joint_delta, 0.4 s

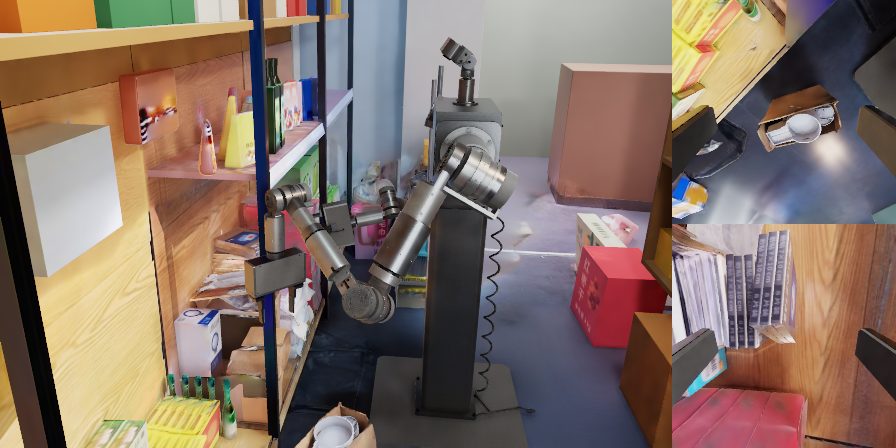R joints 110 -74 -135 -109 -28 51 -36, 489 -146 443, 96 19 -19, 20 0 98, 80. L joints -119 -70 121 -112 -37 122 1, 461 406 430, 2 -2 -100, -70 -71 0, 80. Camera 132 1705 1155, 13 -93 -34, -99 -14 0

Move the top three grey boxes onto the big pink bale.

R514501486498498506488500
